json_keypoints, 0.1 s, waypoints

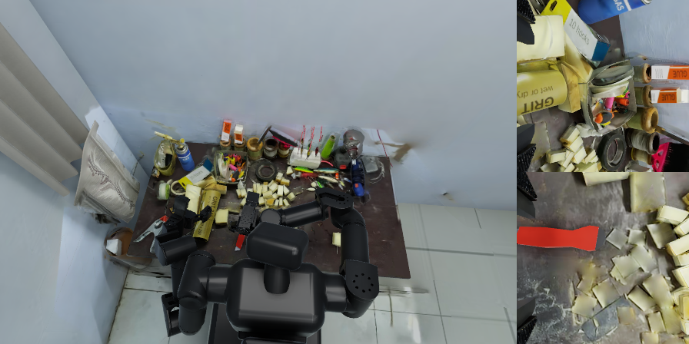R 269 113 71, 7 2 -100, -13 -99 -2, 82. L 374 334 143, 79 -21 -57, -26 -97 0, 82. Camera -120 46 1336, 49 3 -87, 8 -100 1
{"right": {"points": [260.2, 111.6, 190.4, 275.8, 164.1, 72.0, 262.0, 62.7, 69.5]}, "left": {"points": [279.2, 359.5, 212.1, 360.9, 284.5, 143.4, 387.4, 383.4, 143.3]}}

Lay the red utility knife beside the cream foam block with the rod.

{"right": {"points": [259.9, 141.4, 187.2, 272.6, 193.2, 68.1, 257.1, 92.0, 66.5]}}
